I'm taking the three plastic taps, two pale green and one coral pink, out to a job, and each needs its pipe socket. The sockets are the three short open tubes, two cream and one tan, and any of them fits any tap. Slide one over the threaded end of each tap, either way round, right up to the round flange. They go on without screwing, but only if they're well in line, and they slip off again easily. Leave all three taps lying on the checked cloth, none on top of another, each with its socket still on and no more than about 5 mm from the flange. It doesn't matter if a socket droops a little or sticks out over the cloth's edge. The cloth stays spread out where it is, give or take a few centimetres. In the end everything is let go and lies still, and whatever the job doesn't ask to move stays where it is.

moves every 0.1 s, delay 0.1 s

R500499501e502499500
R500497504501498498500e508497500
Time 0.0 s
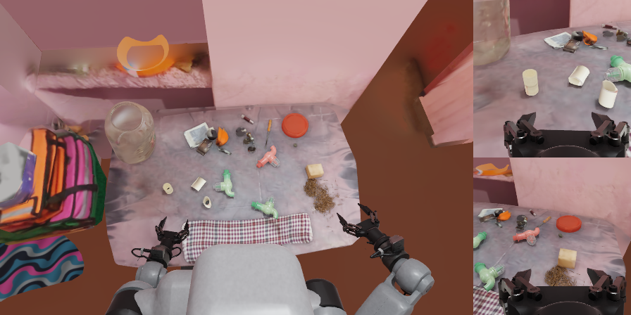C569 R605786305464558573591503542090e571764183 L438821307517560578598498480090e418748165

R500493509501497497500e516494499
R500490514501495495500e525489499
R498487518502493494500e533485500
R495484522502491493500e539481501
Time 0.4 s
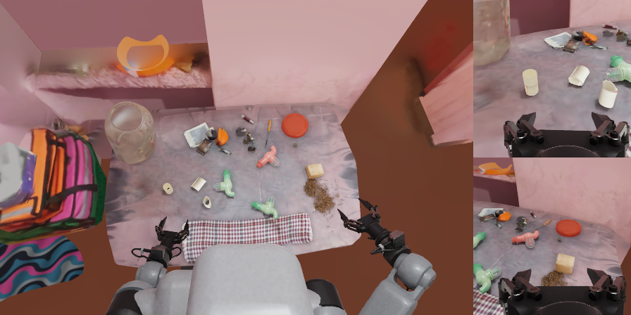C569 R606782309463558573589498546090e578761183 L438821307517560578598498480090e418748165

R492484525502490492500e545476504
R487483528502488491500e550470507
R480485529501487492500e553465511
R474487530501486492500e555460516
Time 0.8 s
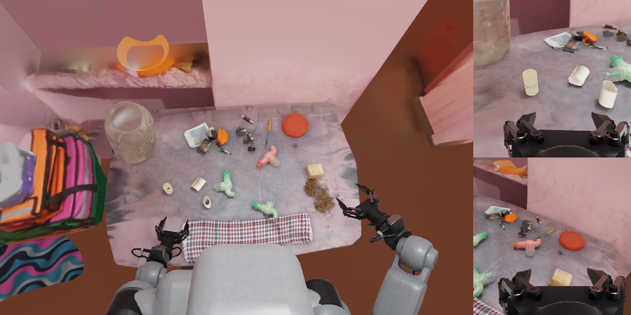C569 R602774321460559570581487557090e595751185 L438821307517560578598498480090e418748165

R467491530500485493500e555455521
R461496527499485494500e553451527
R456501524498485494500e550447534
R450507520496485495500e547444541
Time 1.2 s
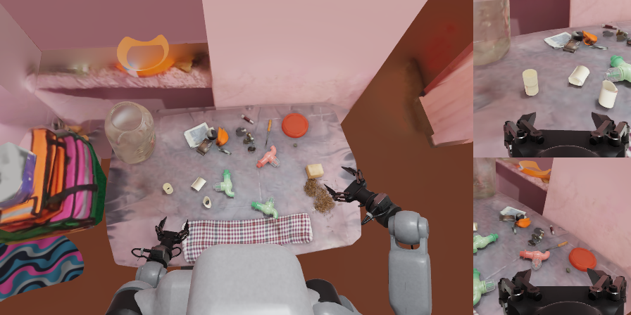C569 R589769334452561563568480571090e615734195 L438821307517560578598498480090e418748165

R446514516495485496500e541443549
R445521511494486496500e535442555
R445528504492487496500e527443560
R446533497491488496500e519446565
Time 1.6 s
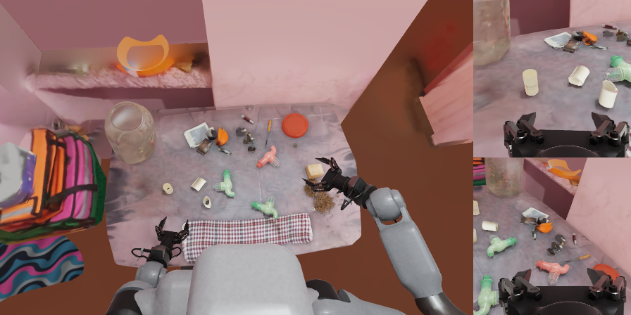C569 R569773342444566551553482583090e630713213 L438821307517560578598498480090e418748165

R449538492490489496500e510449568
R453543487489490496500e502453571
R457546483489492495500e494459572
R465547479489494494500e487463571
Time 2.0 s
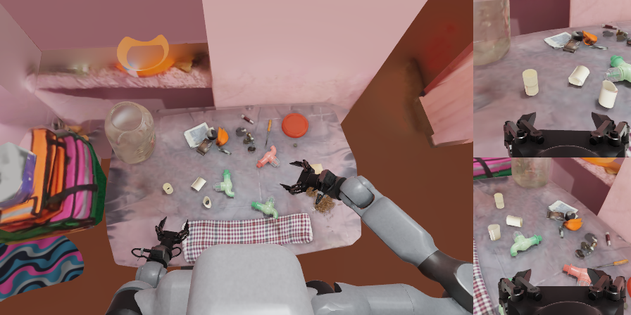C569 R549787340442573535543491590090e633694240 L438821307517560578598498480090e418748165

R470545477490494493500e481467569
R476547475491495492500e475474566
R481546473491496492500e471479562
R486543472491496492500e469484557
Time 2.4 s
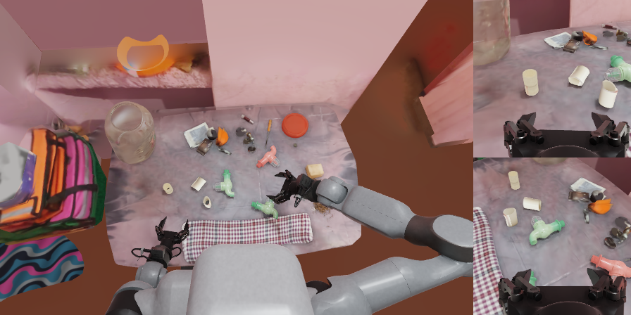C569 R539804332447582523538499592090e626682265 L438821307517560578598498480090e418748165

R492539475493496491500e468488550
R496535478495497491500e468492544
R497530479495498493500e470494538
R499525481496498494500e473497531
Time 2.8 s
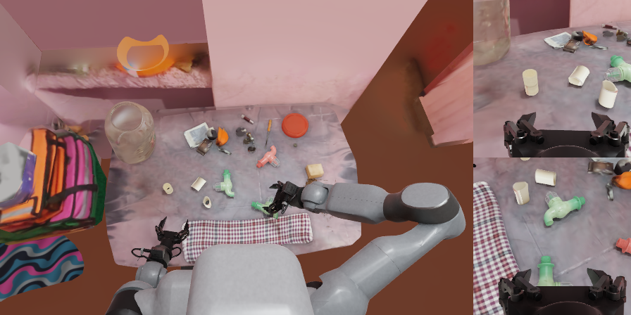C569 R536817324456589514536503593090e614677284 L438821307517560578598498480090e418748165

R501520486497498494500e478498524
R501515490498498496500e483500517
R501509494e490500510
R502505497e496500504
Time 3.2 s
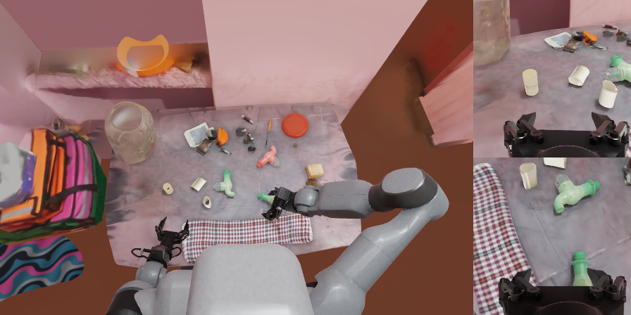C569 R536824319461592510534504594090e606676292 L438821307517560578598498480090e418748165

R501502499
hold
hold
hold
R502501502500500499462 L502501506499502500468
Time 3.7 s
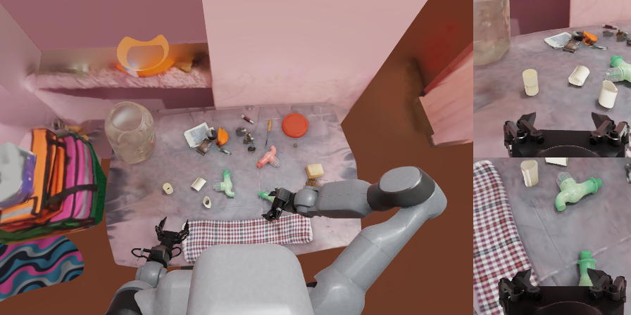C569 R536824319461592510534504594090e605676293 L438821307517560578598498480090e417749167

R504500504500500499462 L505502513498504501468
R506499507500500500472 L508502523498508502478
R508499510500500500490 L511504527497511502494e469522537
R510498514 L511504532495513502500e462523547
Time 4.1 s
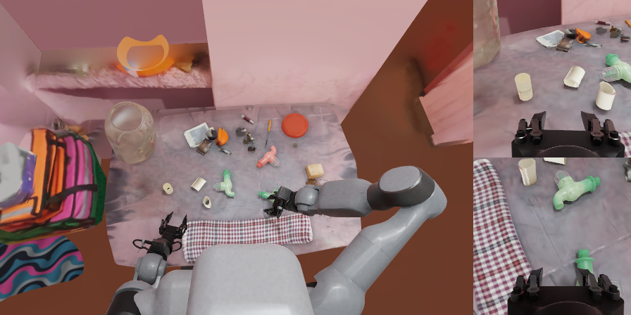C569 R537824320462592509534504594053e605676293 L441822313523563575596499472058e413753173

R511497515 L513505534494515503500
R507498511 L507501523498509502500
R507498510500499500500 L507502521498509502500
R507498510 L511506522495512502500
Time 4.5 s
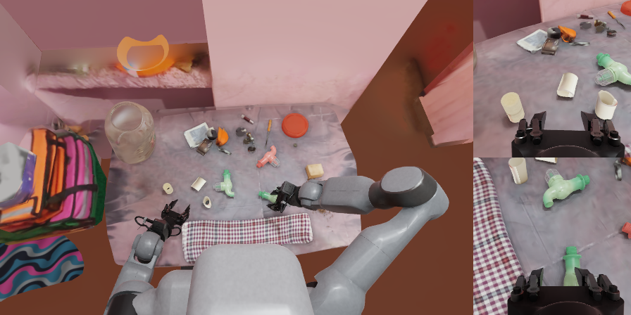C569 R541824324462592509534505594052e605675292 L445823324533568566590499456058e401761190

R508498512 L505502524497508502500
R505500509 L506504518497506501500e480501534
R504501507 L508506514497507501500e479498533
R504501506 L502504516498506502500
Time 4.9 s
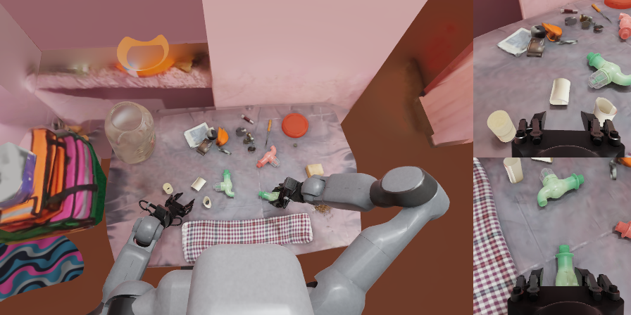C569 R543824328462592509533504594052e605674292 L448825333539572557583499444058e392763206

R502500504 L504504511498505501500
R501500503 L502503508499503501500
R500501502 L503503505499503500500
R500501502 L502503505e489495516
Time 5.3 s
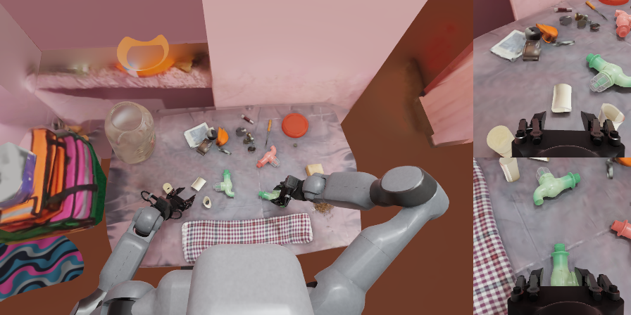C569 R544824330462592509533504594052e605675293 L450826337542573554580498440058e387762215

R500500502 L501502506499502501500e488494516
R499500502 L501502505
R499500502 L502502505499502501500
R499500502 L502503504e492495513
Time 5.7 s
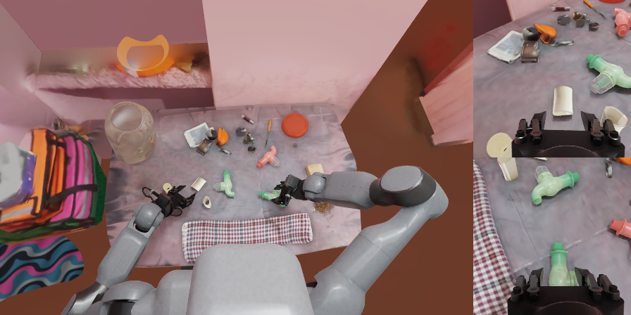C569 R545825330462592509533504594052e605675293 L451826339543574552579498438058e384761219

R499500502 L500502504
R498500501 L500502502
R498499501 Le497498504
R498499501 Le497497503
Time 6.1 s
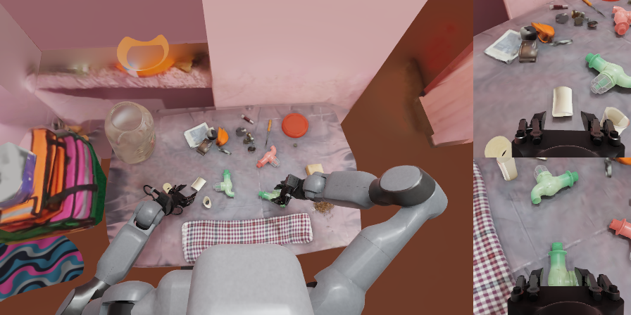C569 R545825331462592509533505594052e605675293 L451827340543574551578498438058e383759222

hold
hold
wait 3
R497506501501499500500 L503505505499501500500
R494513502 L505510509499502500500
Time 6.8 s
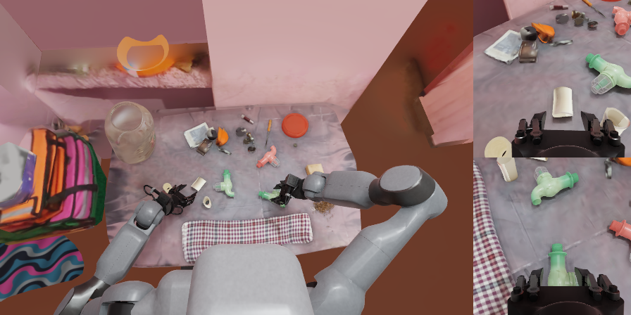C569 R544825331462592509533504594052e605676294 L451827340543575551578498437058e382759223

R493519501 L507514511
R492520501 L508516510e500501518
R493518501499499499500 L508515509e498499518
R494515501 L504513508500501501500
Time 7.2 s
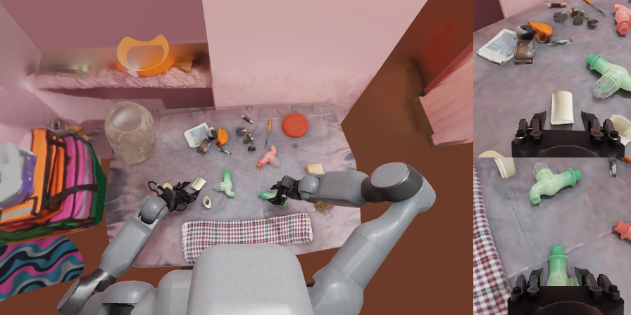C569 R541831332462592509532504595052e602680297 L455832345544574550577497436058e383761229

R496511501 L503509505
R497509500 L504507503
R497507501 L504506503e497497509
R497506501 L504505503e495495511
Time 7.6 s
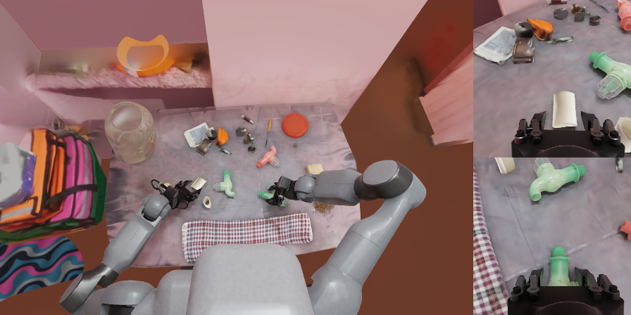C569 R540836332462592508531504595052e599684300 L456836347544575550577498436058e384761233

R498505501 L500505503
R499505501 L501505503
R498505501 L502505502
R498505501 L503504502e497496508
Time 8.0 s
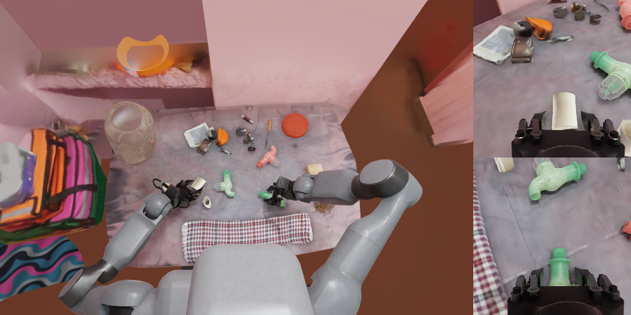C569 R539838333462592508531504595052e598685301 L457838348544575550577498436058e383760236

R499503501 L501502501e495495507
L498501501
hold
hold
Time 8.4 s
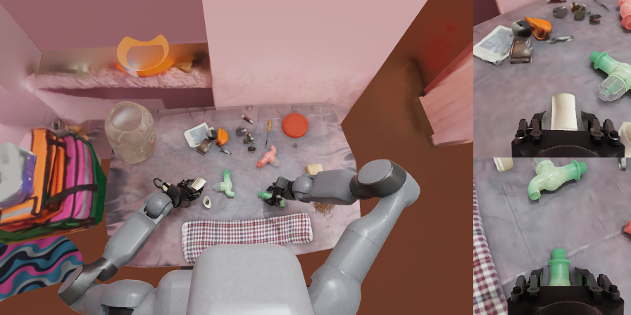C569 R538839333462592508531504595052e597686302 L457838349544575550577498436058e382760237

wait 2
R500501500501500500460 L500500500500500500460
R500500500501500500460 L500500500500500500460
R500500498500500500460 L500500500500500500460
R500500498500500500469 L500500500500500500466
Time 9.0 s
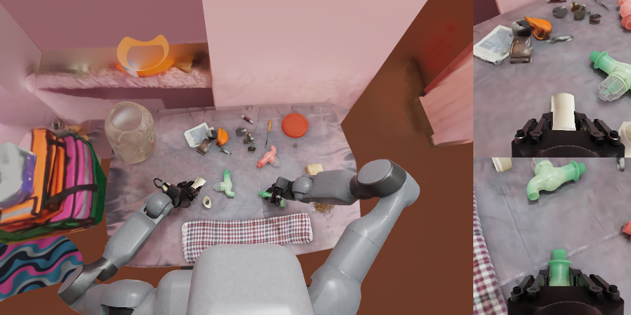C569 R538839333462592509531503595032e597686302 L457838349544575550577498436034e382760238

R501500499500500500469 L500500500500500500466
R501500500500500500469 L500500500500500500466
R501497500 L500492500500501500490
R500494500 L500484500
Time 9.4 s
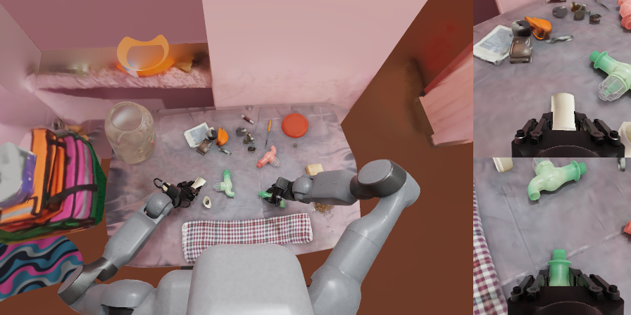C569 R538838333462592509531503595032e598686301 L457838349544575550576498436034e382759238

R501489499 L509474495500507501490
R502486498 L518470491500511501490e483481516
R502489499 L516476493500509501490e485482517
R503490495499500498490 L519484489500510502490
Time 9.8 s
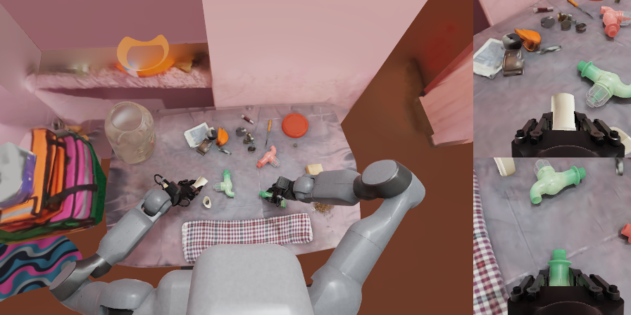C569 R538835333462592509531503595032e599683300 L461829347548575545570498429034e378755241

R505491490 L527486483499513502490
R504490489499500498490 L529485482499513501490
R507492487 L529487483500514502490e496488522
R506492486500501498490 L530490481500515502490e495485528
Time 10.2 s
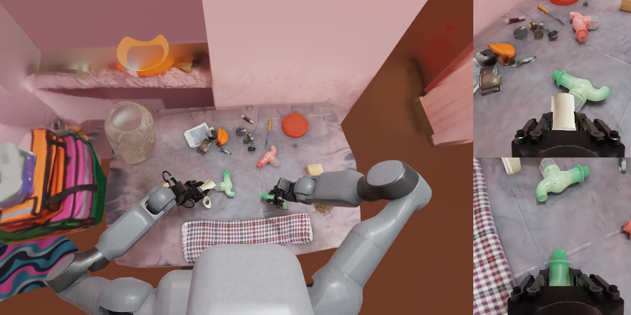C569 R540831329465593508531504595032e600680298 L471823341552577536557499418034e376751247

R507495487499501498490 L527492484499513502490
R506495487499500498490 L527494483499513502490
R507495485499500497490 L530494481499515502490
R506496486 L527495483499513502490
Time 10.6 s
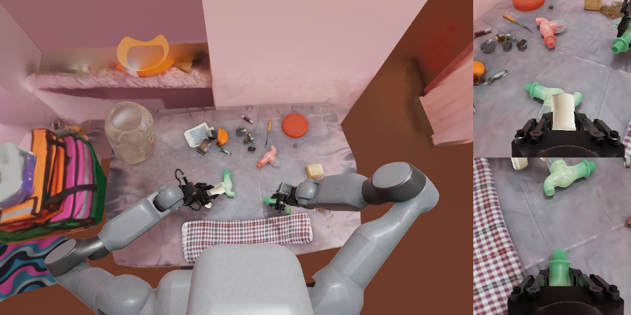C569 R543829323468594507532504595032e602677296 L482821335556579525540500408034e375746258

R506497487499501498490 L526496485500513502490
R508497485499501497490 L529497482500515503490
R505497486 L525498484499513502490
R506498486499500498490 L524499485499513502490
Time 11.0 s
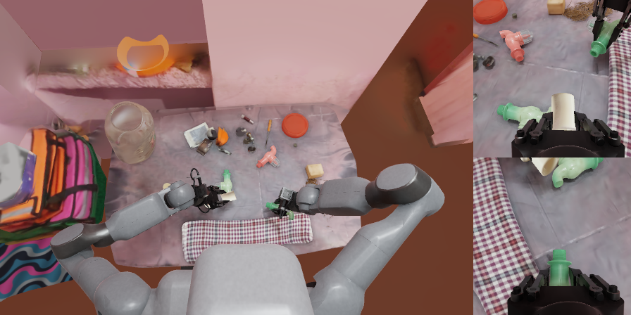C569 R545827317471595506533504594032e603675294 L493819328557581513522500402034e378742269

R508499485499500497490 L527501483499514502490
R506499487499500497490 L526500484500512502490
R506499486499501497490 L524501485500512502490e517493527
R506499485 L528503482499514503490e522492531
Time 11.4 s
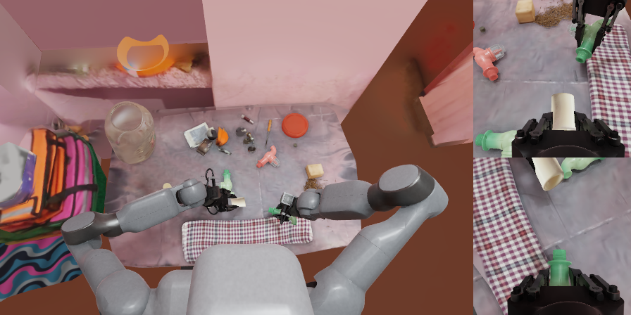C569 R548827311475597505533504594032e604673293 L505819321556583501502500400034e385741280

R505499485499500498490 L525502485499513502490
R506500486 L525504485500512502490
R506500486499500498490 L527506484500513502490
R506501485499501498490 L529505481499513502490e529493526
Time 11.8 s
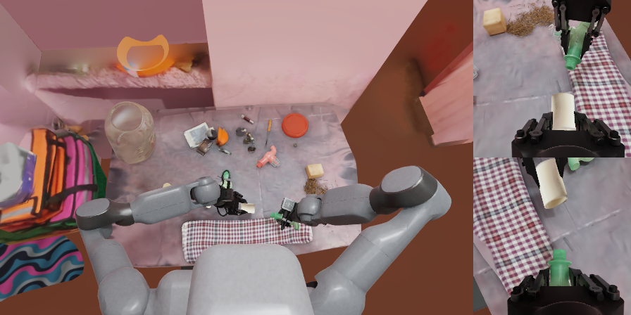C569 R550827306477597504533504594032e605673292 L515820316553584491485499401034e393739289

R505501488500501498490 L522507487499511502490e527491524
R504502489 L518508490500509502490
R504502490499500499490 L515508490500507502490
R503502492 L514506491500506501490
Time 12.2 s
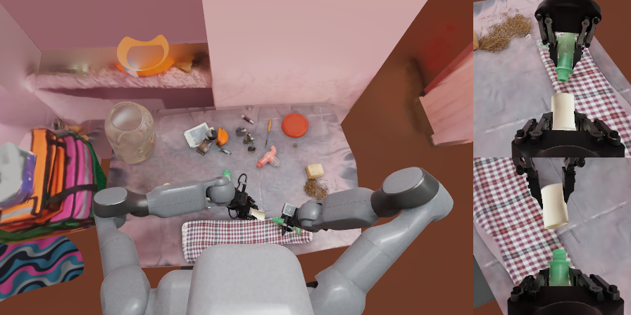C569 R552827301479598504534504594032e606673291 L524823310549585483471498404034e403737298

R503502494 L510504494500505501490
R502502495499500499490 L507504495499504501490e512491511
R502502495 L507504496e511490511
R501501496 L505505499501502501490
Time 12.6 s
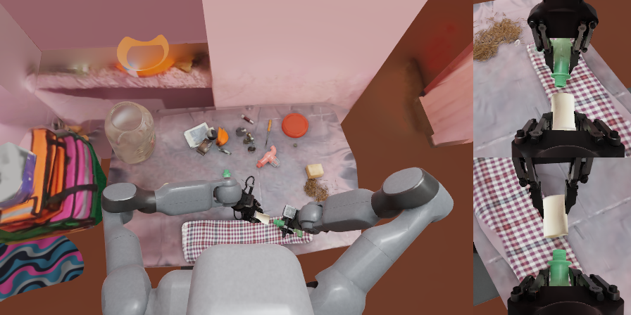C569 R553827299480598503534504594032e606673291 L528825307548585479465497406034e409736301

R500501497 L504504497
R501502497 L504503497500502500490
R501502497 L504503497e508493507
R501502497 L504504496500502501490e509491508
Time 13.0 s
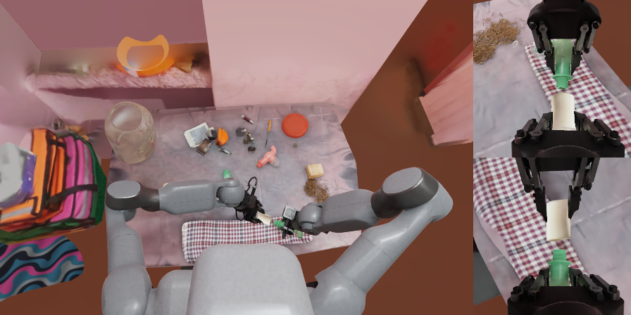C569 R553828299480598503534504594032e606674291 L530826307547586479463497407034e412735303

R500501498500500499490 L503503499
L502501499
hold
hold
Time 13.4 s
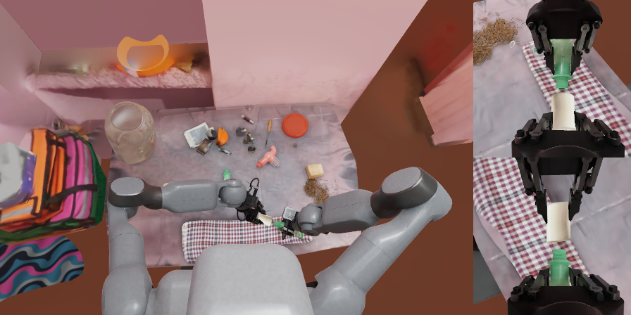C569 R553828298481598503534504594032e606674292 L531827306546586478462497408034e414733305

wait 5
R500500499500499501490 L503499498499501500490
R500500499500497502490 L506498497
L508498498
R502500502 L507499499e509494506
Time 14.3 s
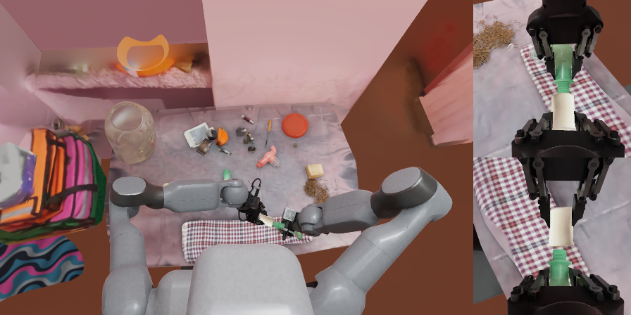C569 R552828297480598502532505595032e606674292 L532827305545586477460496408034e415733305

L506503499e509493506
L503506501
L502508500
L503507500
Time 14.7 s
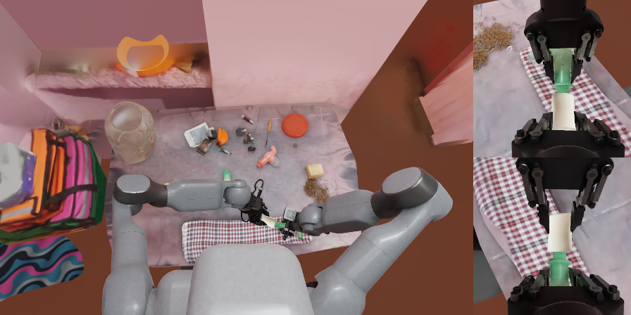C569 R553828298479598502532505595032e606674291 L535828305545586477461496408034e418732307

L502508499
R498500500501500502490 L501509499499500499490e503499502
R497500501502500505490 L501508499498500496490e498499500
R495500501503500508490 L499507500498500494490
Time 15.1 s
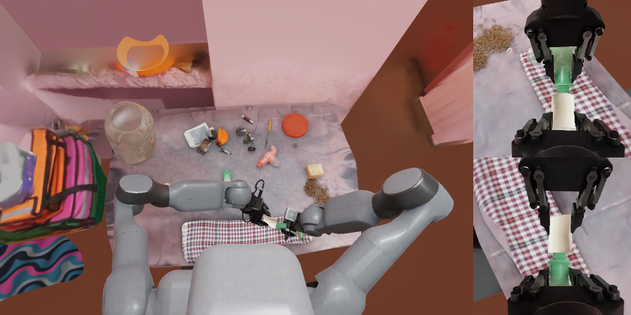C569 R554829297479598502531505595032e607674290 L536829304548585476460496408034e419732307

R497501501504500509490 L500504500497499492490
R498502499503501510490 L502502499497499492490
R499502499503501509490 L503500499497499492490
R500503499503501509490 L505498498497500491490
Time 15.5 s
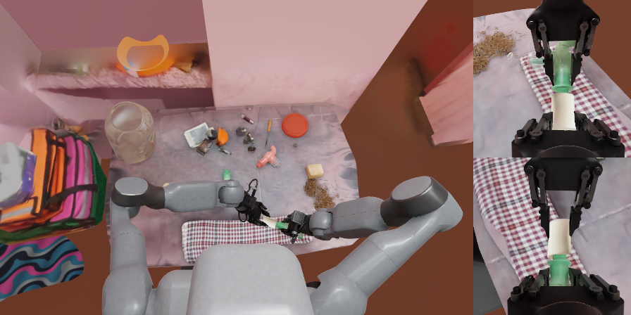C569 R553830298467594507531504595032e612676286 L536831304556578473460497408035e415734305

R500504499501501505490e513510487 L506499497498500495490
R503507498e508509492 L506502498
R503508499 L507504498
R504509498 L507505498
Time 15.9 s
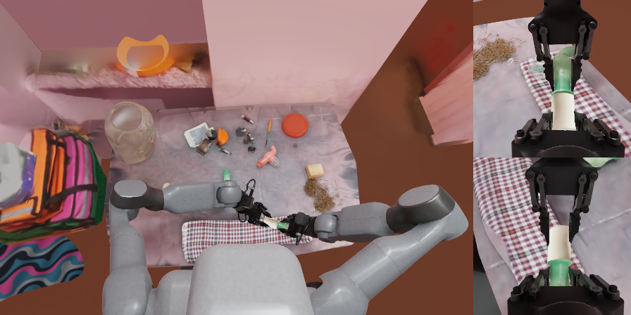C569 R552831298460591509531504595032e616679282 L538831303560575471460497409035e414736303

R503508498 L507504497
R502507499 L506502498
R501506499 L505502499e500508495
R501506499 L504502499e500508495
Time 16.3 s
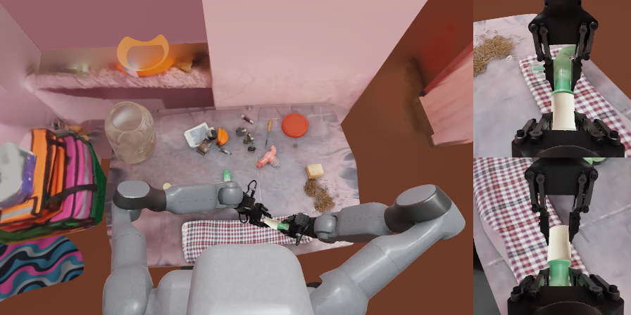C569 R553834298461592509531504595032e616681283 L539834303560575472460497408035e416737303

R500506499 L503502498
R499505500 L502501500
R500503499 L503499499
R500502499 L503498499
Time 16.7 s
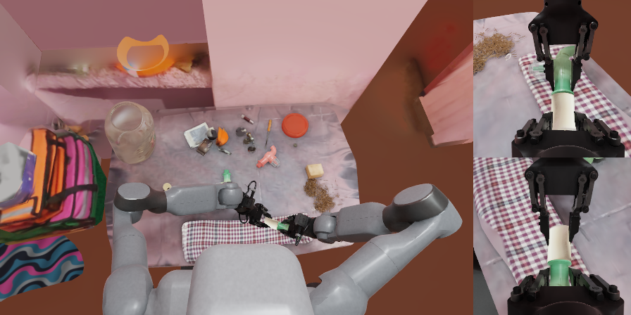C569 R552836298461592509531504595032e615683283 L539835303560575472460497408035e416739302

R501501499 L503497498
L503497498
R501501498 L503497498
L503497498
L503497499
L503497499
L503497499
L503498499
L503498499
L502498500
L502498500
L502498500
L501499500
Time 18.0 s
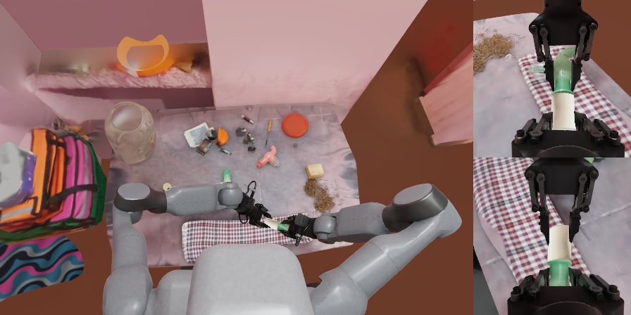C569 R553836298461592509531504595032e615683284 L539835303560575471460497408035e416739302

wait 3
R500500500500500500521 L501499500500500499524
R500500500500500500521 L501499500500500499524
R499500500500500500518 L498502501500500501521
R499500501500500500506 L490510503500499503506
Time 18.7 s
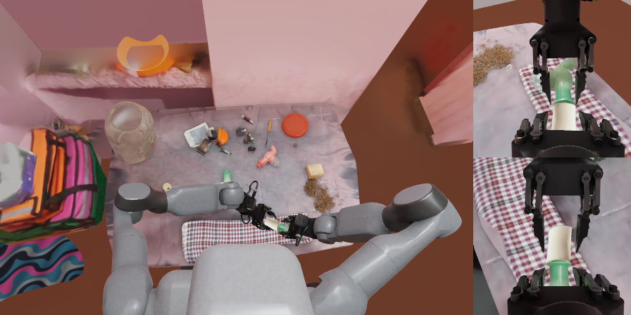C569 R553836298461592509531504595048e615683284 L542832302563572471459498409054e416740302

L492508503
L495505502
L497503500
R501495499 L496494500
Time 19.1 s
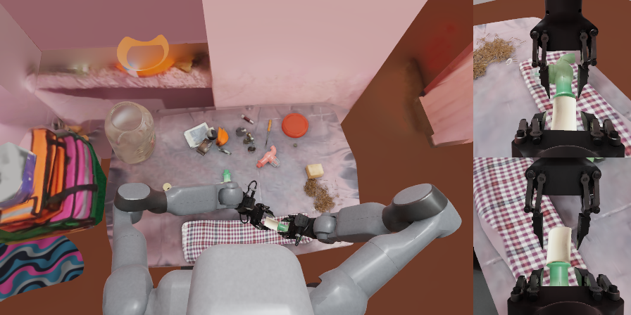C569 R552836298461592509531504595051e615683283 L540834303561573471460498408057e416739302

R502489499 L495486501
R503480501500498500500 L491477504503503502500
R504475504501497500500 L487473505506506503500
R501478519502494499500e501481491 L480478506509509505500
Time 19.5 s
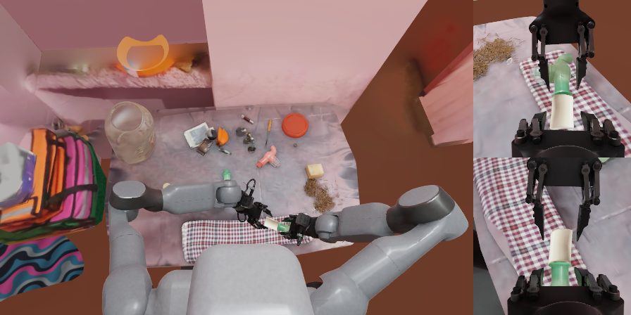C569 R553831297461592508529505595051e616679282 L536829304559576472458499409057e413735303

R498483530502491498500e494485502 L473486506511511507500
R498489528503493498500 L482492503507508505500
R498493529503492498500 L483494503507508505500e496487504
R496495530502489498500 L475496504510511507500e495482505
